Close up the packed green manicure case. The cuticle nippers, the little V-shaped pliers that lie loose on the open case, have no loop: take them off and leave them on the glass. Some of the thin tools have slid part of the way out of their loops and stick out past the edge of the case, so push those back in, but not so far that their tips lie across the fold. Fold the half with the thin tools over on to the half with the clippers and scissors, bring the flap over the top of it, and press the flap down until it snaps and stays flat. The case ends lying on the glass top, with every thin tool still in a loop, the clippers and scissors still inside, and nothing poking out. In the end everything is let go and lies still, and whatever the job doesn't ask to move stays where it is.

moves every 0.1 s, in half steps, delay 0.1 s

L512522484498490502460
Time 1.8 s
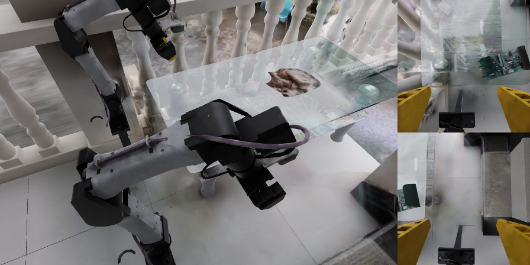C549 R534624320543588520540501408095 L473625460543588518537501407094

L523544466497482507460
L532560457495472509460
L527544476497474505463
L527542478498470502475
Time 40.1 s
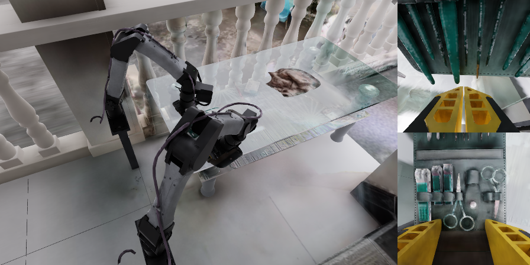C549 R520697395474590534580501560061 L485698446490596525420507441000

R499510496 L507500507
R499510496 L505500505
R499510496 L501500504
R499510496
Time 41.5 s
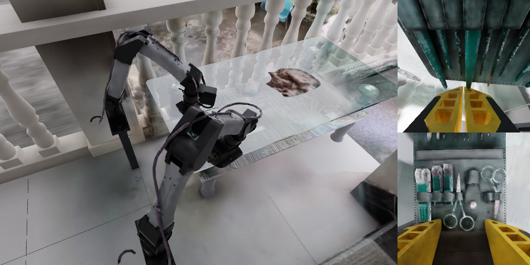C549 R520697395474590534580501560061 L489697446491595531420512441000

R499510496 L507514438488498502500
R499510496 L501514443486498500500
R499510496 L501516443482498499500
R499510496 L501516443480498499500
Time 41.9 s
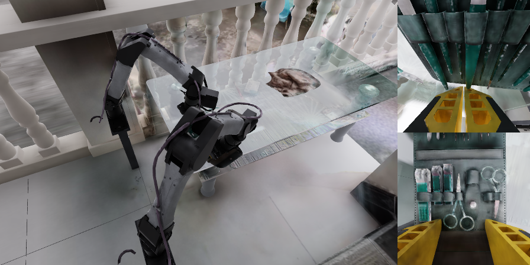C549 R520697395474590534580501560061 L490697445490593535420513441000

R499510496 L493500469480500499500
R499510496 L487486494480500499500
R499510496 L487488492480500499500
R499510496 L486486504482500499500
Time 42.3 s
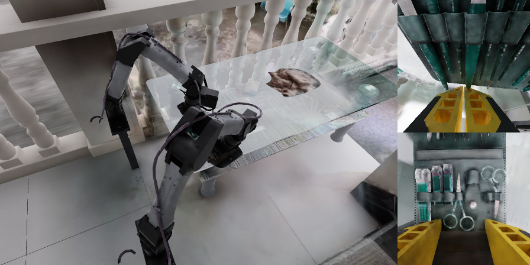C549 R520697395474590534580501560061 L490697445490594532420512441000

R499510496 L487482520488500500500
R499510496 L487480534492500499500
R499510496 L489478534494502499500
R499510496 L490476524493504497500
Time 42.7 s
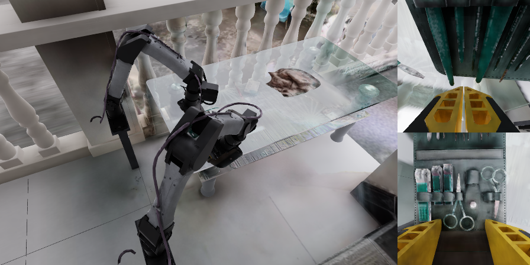C549 R520697395474590534580501560061 L489697450488595528421508439000

R499510496 L498480512495504495500
R499510496 L505484505495504495500
R499510496 L506488501495504497500
R499510496 L508492497495502497500
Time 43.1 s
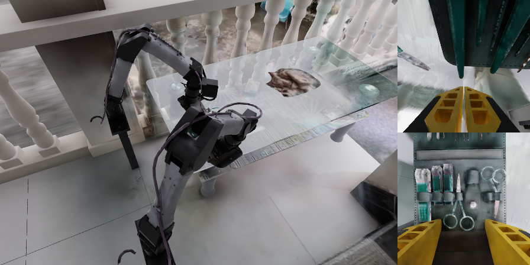C549 R520697395474590534580501560061 L490697454489595528421508439000

R499510496 L511496492495502497500
R499510496 L515500490495500497500
R499510496 L516504487
R499510496 L512502488
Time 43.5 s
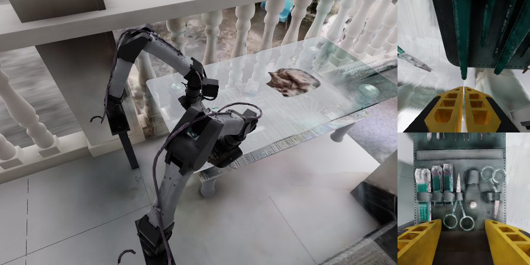C549 R520697395474590534580501560061 L490698454489595528420508440000

R499510496 L508502489
R499510496 L504500489
R499510496 L504500489
R499510496 L502502490
R499510496 L502500490
R499510496 L502500490
R499510496 L502500490
R499510496 L502500490
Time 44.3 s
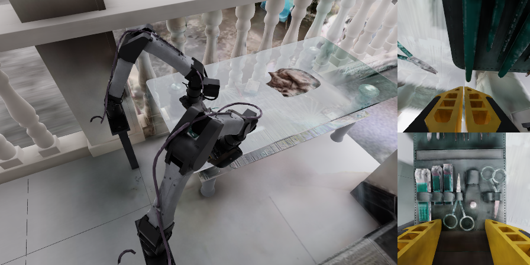C549 R520697395474590534580501560061 L492698454490596527421509440000

R499510496 L501500492
R499510496 L499500494
R499510496 L499500496
R499510496
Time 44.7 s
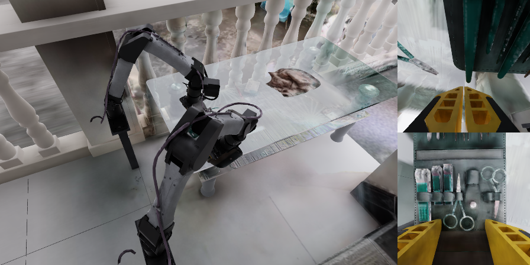C549 R520697395474590534580501560061 L492698454490596527421508440000

R499510496 L497500492
R499510496 L494500487
R499510496 L494500487
R499510496 L498502484
R499510496 L501504480
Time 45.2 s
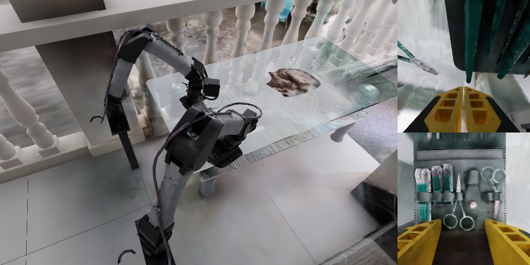C549 R520697395474590534580501560061 L492698454490596526421509439000

R499510496 L501502482
R499510496 L500502488
R499510496 L497502492
R499510496 L497502494
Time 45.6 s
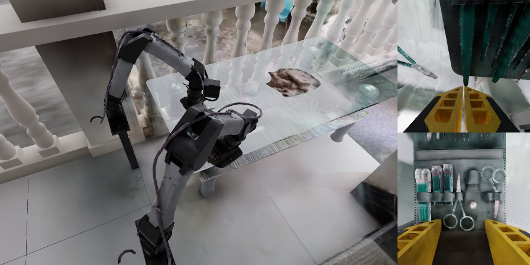C549 R520697395474590534580501560061 L493698452490596526421508439000

R499510496 L497502494
R499510496 L497502494
R499510496 L497502496
R499510496
R499510496
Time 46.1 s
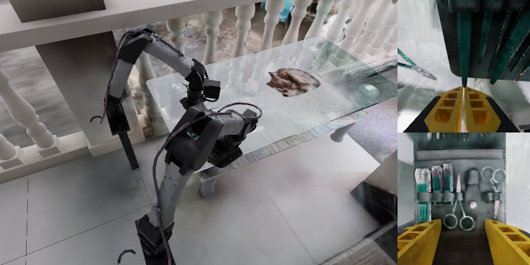C549 R520697395474590534580501560061 L493698451491596526421509439000

R499510496
R499510496
R499510496
R499510496
R499510496 L501506492
R499510496 L504512485
R499510496 L508512472
R499510496 L509512464
R499510496 L513512455
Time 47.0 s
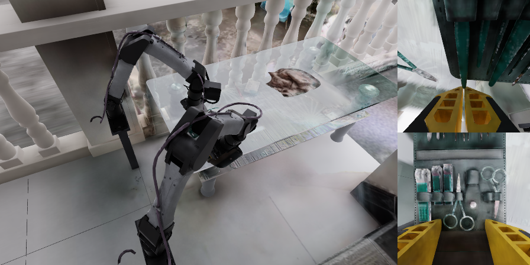C549 R520697395474590534580501560061 L493698450490595529421510440000

R499510496 L520512444491500497500
R499510496 L526512435487500496500
R499510496 L531512428483500495500
R499510496 L526514433479500495500
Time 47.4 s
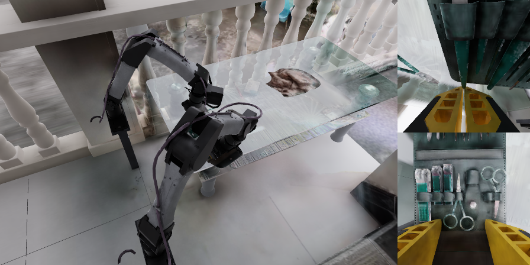C549 R520697395474590534580501560061 L494697449488593535421512440000

R499510496 L519516442479500495500
R499510496 L513516451479500497500
R499510496 L511516454479500497500
R499510496 L511516454479500497500
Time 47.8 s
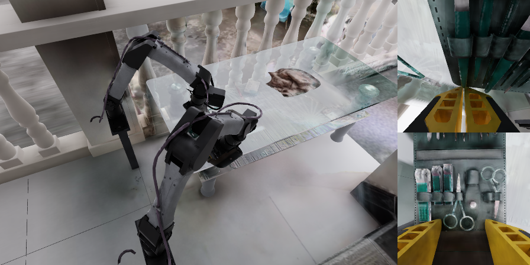C549 R520697395474590534580501560061 L496697447488593535420513441000

R499510496 L511516454479500495500
R499510496 L499504478479500495500
R499510496 L488496500479500495500
R499510496 L481490509479500497500
R499510496 L465488508482500499500
R499510496 L454486505486502500500
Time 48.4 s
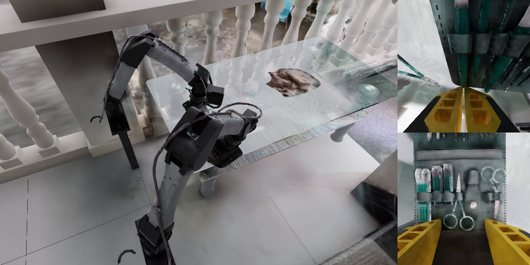C549 R520697395474590534580501560061 L495697447490595531421511440000

R499510496 L451482508492502499500
R499510496 L468482513
R499510496 L477486508
R499510496 L484490504
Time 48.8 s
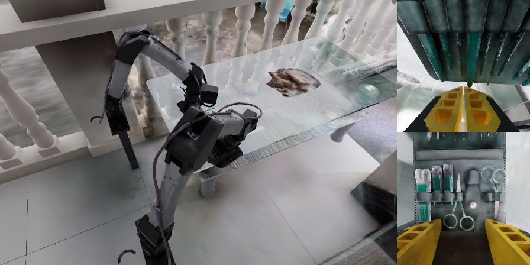C549 R520697395474590534580501560061 L489698446489596527420507440000

R499510496 L482492501
R499510496 L480494501
R499510496 L484498499
R499510496 L489500494
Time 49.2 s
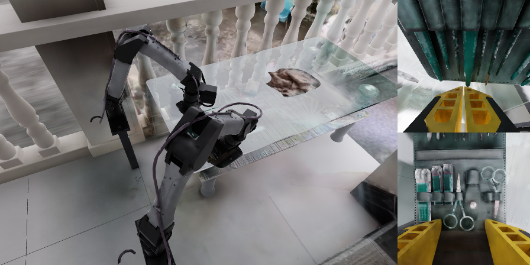C549 R520697395474590534580501560061 L489698445490596527420508440000

R499510496 L491502491
R499510496 L491502493
R499510496 L491502497
R499510496 L492502499
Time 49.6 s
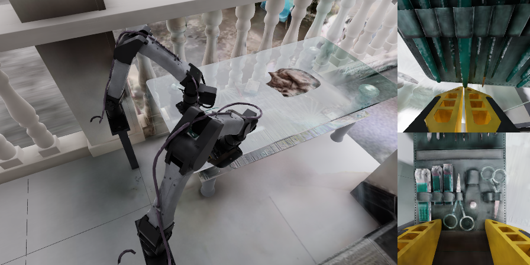C549 R520697395474590534580501560061 L489698444491596527420509440000

R499510496 L490502500
R499510496 L492502499
R499510496 L492502499
R499510496 L492502499
R499510496 L490502500
R499510496 L490502500
R499510496 L490502500
R499510496 L492502499
R499510496 L490502500
R499510496 L492502499
R499510496 L494506489
R499510496 L497512480
R499510496 L501512469
R499510496 L506512463
R499510496 L514512457494498503500
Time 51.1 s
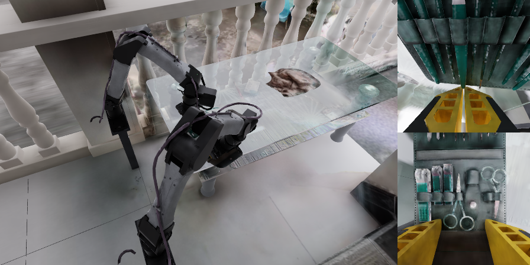C549 R520697395474590534580501560061 L489698443492595529420511440000

R499510496 L519512451492498501500
R499510496 L517512455490498500500
R499510496 L519512455486498498500
R499510496 L519512455483500497500
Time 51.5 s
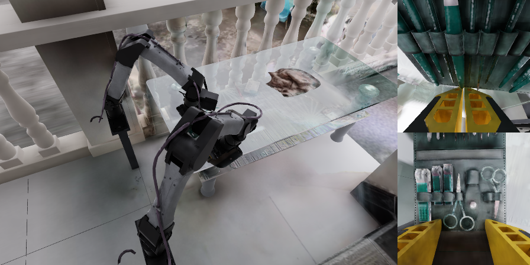C549 R520697395474590534580501560061 L489697442489593534420512441000

R499510496 L519512455481500497500
R499510496 L516510459481500495500
R499510496 L513508464481500495500
R499510496 L501500482481500495500
R499510496 L493492497481500495500
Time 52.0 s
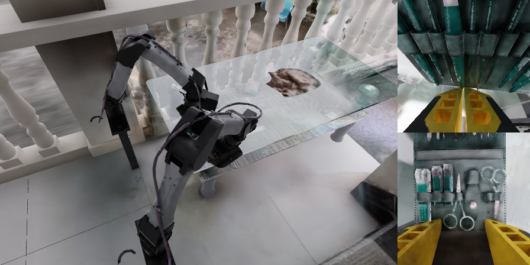C549 R520697395474590534580501560061 L489697442488593535420512441000

R499510496 L487488508481500497500
R499510496 L485488508484500499500
R499510496 L477490506488502500500
R499510496 L473490508494500499500
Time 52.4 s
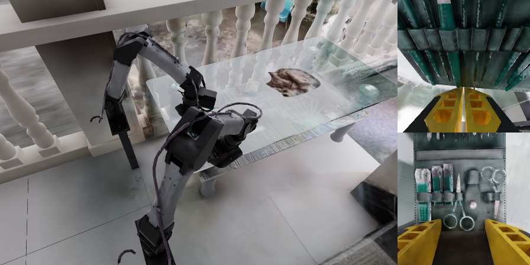C549 R520697395474590534580501560061 L488698441490595529421510440000

R499510496 L469490511
R499510496 L471492511
R499510496 L477492510
R499510496 L484494504
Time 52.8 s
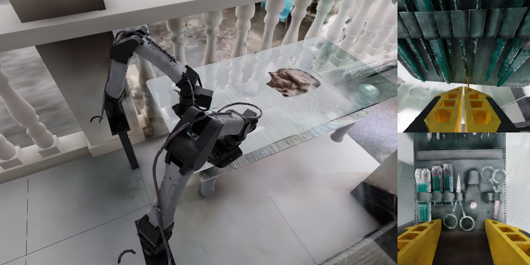C549 R520697395474590534580501560061 L484698441491596527421509440000

R499510496 L490498500
R499510496 L493500497
R499510496 L493502497
R499510496 L493502497
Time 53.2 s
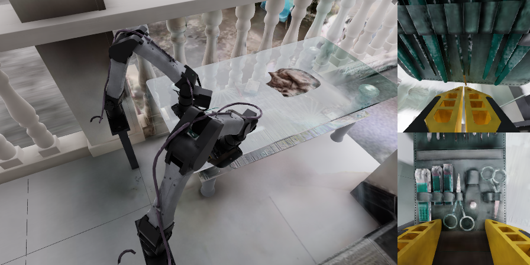C549 R520697395474590534580501560061 L484698441490596526421509440000

R499510496 L494502499
R499510496 L494502499
R499510496 L494502499
R499510496 L494502499
R499510496 L494502499
R499510496 L494502499
R499510496 L494502499
R499510496 L494502499
R499510496 L494502499
R499510496 L494502499
R499510496 L494502499
R499510496 L494502499
R499510496 L495506493
R499510496 L498510484
R499510496 L502510475
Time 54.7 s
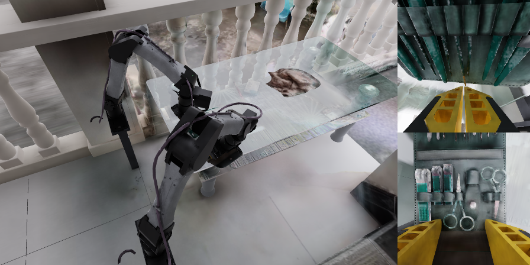C549 R520697395474590534580501560061 L484698441491596528421510440000

R499510496 L507512467
R499510496 L514512461
R499510496 L520512456494500503500
R499510496 L520512460492498501500
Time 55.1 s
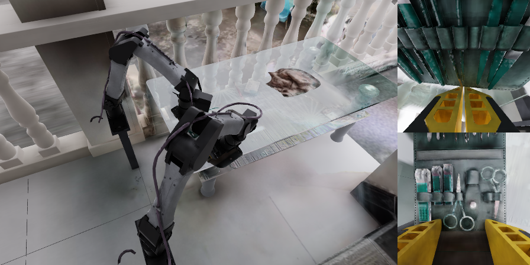C549 R520697395474590534580501560061 L484698439491595531420512441000

R499510496 L520512460488498500500
R499510496 L518512461486498498500
R499510496 L518512461485500496500
R499510496 L517510465483500497500
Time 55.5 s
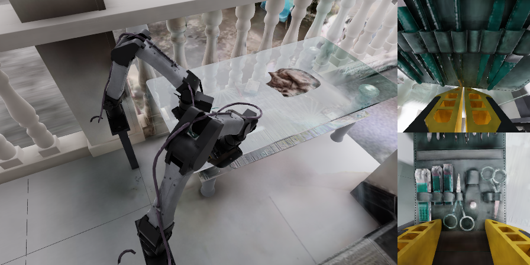C549 R520697395474590534580501560061 L484697438489594534420512441000

R499510496 L515508467483500497500
R499510496 L508500485483500497500
R499510496 L502494498483500497500
R499510496 L497488507483500497500
R499510496 L494484513486500498500
R499510496 L492478515488500500500
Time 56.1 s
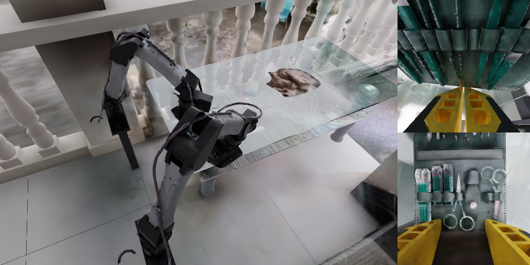C549 R520697395474590534580501560061 L484698438490595530421511440000

R499510496 L493474521494500499500
R499510496 L498470527
R499510496 L502466528
R499510496 L505462532501502494500
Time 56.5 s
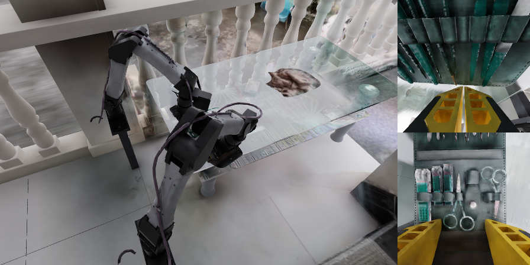C549 R520697395474590534580501560061 L482697438488596525421506439000

R499510496 L503460532503502493500
R499510496 L503462532503502493500
R499510496 L502466528503502493500
R499510496 L504470526505500495500
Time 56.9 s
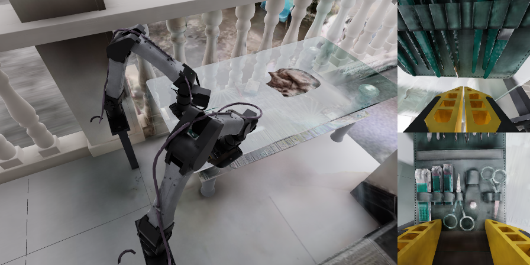C549 R520697395474590534580501560061 L482696440489596524420506440000

R499510496 L506472523505500495500
R499510496 L508472523505500493500
R499510496 L510472523505500493500
R499510496 L510472523505500493500
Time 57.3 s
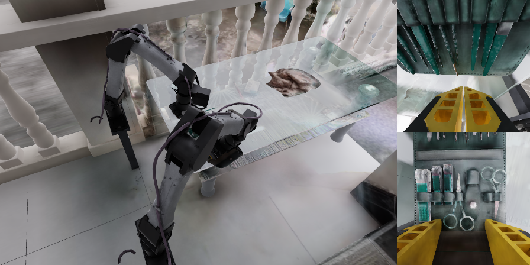C549 R520697395474590534580501560061 L481695440489596524420506440000

R499510496 L509476519503500493500
R499510496 L510484513503502495500
R499510496 L507490509
R499510496 L507494505
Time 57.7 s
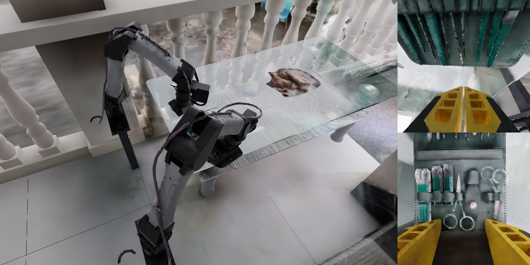C549 R520697395474590534580501560061 L481693442490596524421507440000

R499510496 L509494503
R499510496 L508496501
R499510496 L506496499
R499510496
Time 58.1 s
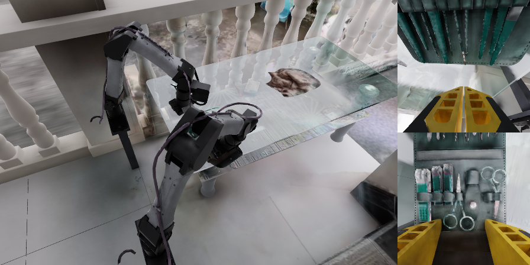C549 R520697395474590534580501560061 L482692443491596526420508440000

R499510496
R499510496
R499510496
R499510496
R499484496498500500468 L495494509480498487500
R499458496498500500468 L493486517460496474500
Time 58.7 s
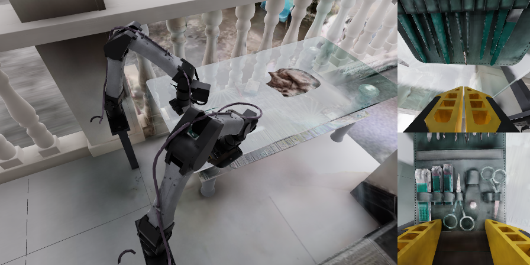C549 R520697395473590534580501560053 L482692443492596525420509440000

R496438501496508499485 L479484521444496466500
R496420511499514494487 L471492511438502467500
R491412532502532488487 L469508495434506468500
R480402544501548484487 L472514486432506466500
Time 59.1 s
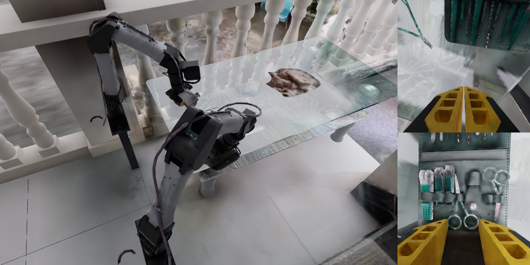C549 R517696393471592528582509557043 L482687451515599504428513432000

R467402548499562482490 L475516480429506462500
R462410544498574484490 L478514475429506458500
R465428538494582487490 L479512471430506456500
R471440535492586487490 L479508467430506454500
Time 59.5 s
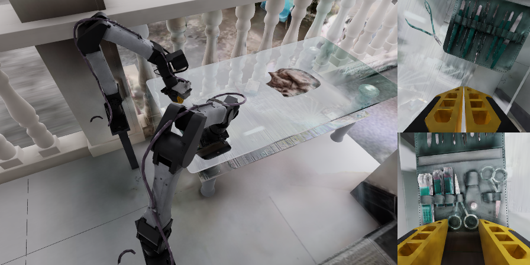C549 R508691400483595526593507536043 L480688455539589477434510426000

R475442534494588487490 L481502467432506450500
R478440538496590486490 L483498466431504448500
R482440543496590488490 L484496460446508464500
R481442549496590488490 L481500454459512482500
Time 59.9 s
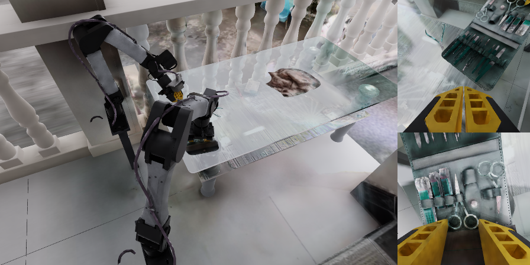C549 R499691403494598518600506499043 L480688458562567459439508421000

R482452553496590490490 L483502458472512492500
R482460551497590492490 L487506468481508497500
R482462551499590492490 L486510472484506500500
R477466550499590494494 L486514476486506502500
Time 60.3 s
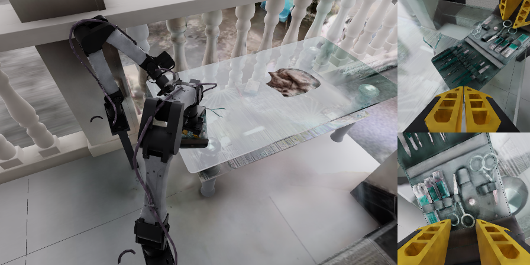C549 R491689409500600508592503461032 L479687455565559451437504422000

R475470546497588496500 L489512481490504502500
R475470546498588498500 L494506489494502501500
R490468538505564495500 L497502492
R505468530509542493500
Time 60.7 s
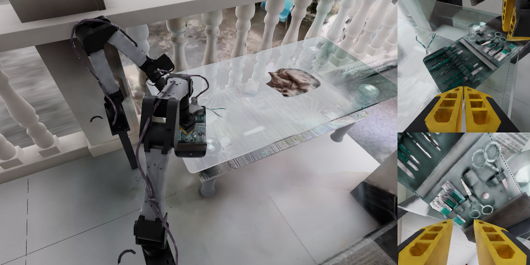C549 R484690414500600499573500432029 L478688453563557447436500423000

R513462518511522492500
R517462516511512492500
R516466514509508493500
R516464512509506493500
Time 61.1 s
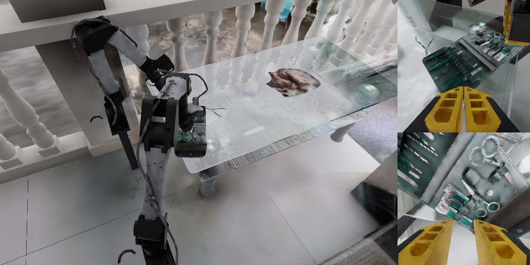C549 R483690416500600499561499421029 L478688452564556447436500423000

R516468512509504493500
R513474506507502493500
R509478505505500495500
R505478503506500497500
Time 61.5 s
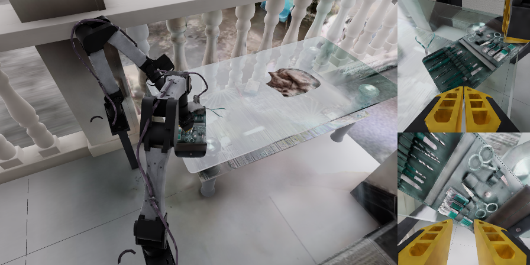C549 R483689417502600500560499420029 L478688452564556447436500423000

R503478506506500497500
R500482502
R500484502
R500488502
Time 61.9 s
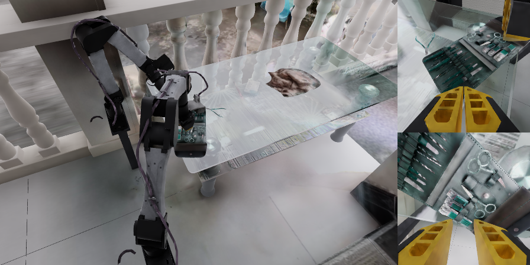C549 R484687417503600502560499420029 L478688452564556447436499423000

R500496498
hold
hold
R498504498
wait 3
R525486464500496500500 L500498500502498502526
R548468430500492498500 L500496500505496505526
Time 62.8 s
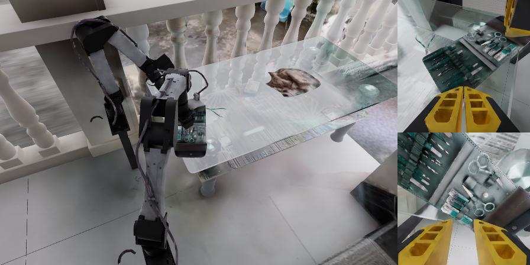C549 R484686418504600503560500420029 L478688452563556447436500423000

R569460400502486498500 L499492496515486516517
R587462393505482495500 L500488490520476527500
R587480385503478495500 L498488490527464540500
R583498380497474496500 L498494498528454550500
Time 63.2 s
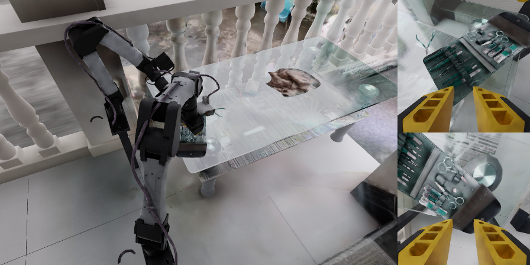C549 R495678402505600506561502421029 L478686450561565455440501420026

R580504378497470496500 L504494510531446554500
R581504380497468496500 L517484520534442551500
R549506422498474498500 L522484523534440549500
R518510463498478500500 L523488521532440550500
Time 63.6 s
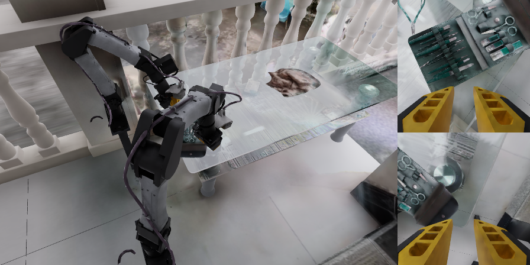C549 R509676384508599508566501425029 L475687446545584471453495412026

R496518490497482505500 L523500519528440550500
R489522496497488507500 L523502515526442549500
R490520498497492507500 L524512512520448539500
R489520496497494507500 L526520510517456530500
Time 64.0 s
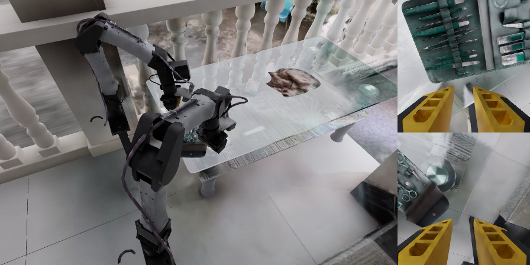C549 R512675380509599509571499430029 L476689445516598493480496402026

R491516497497494505500 L522514511513470516500
R494514499 L518502509509482507500
R496510501 L515490508506490501500
R498508500 L515488506506496499500
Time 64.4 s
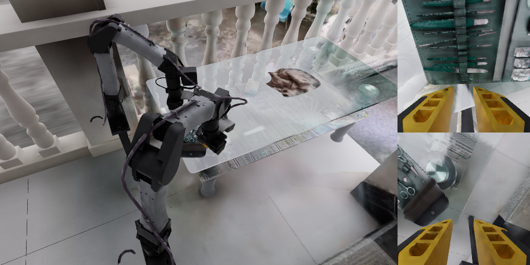C549 R512676379508599508573500432029 L477692446507600498495499400026

R498508500 L515492504
R500506500 L513492504
R500506500 L510494502
R500506500 L506496501
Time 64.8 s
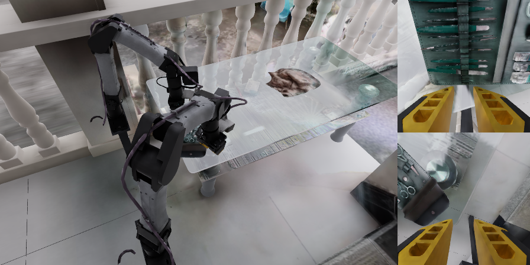C549 R511676379508599508573500432029 L479691446507600500497500400026

R500506500
R500504500
hold
hold
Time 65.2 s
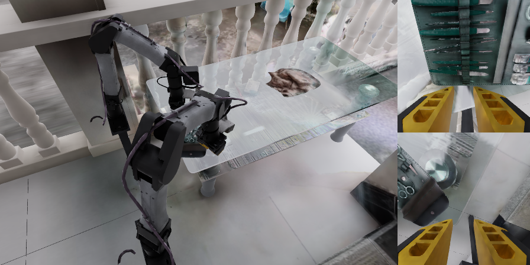C549 R511677379507599508573500432029 L479691446507600501497501400026

hold
L498510498
L496518499498500502500
L492520499
L492522499
L491524497
L488526498499498504500
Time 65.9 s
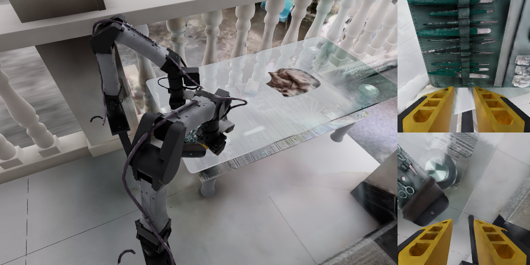C549 R511677379507599508573500432029 L480692446506600501497501400026

L484530499499498506500
L481534497
L482528499
L482522499
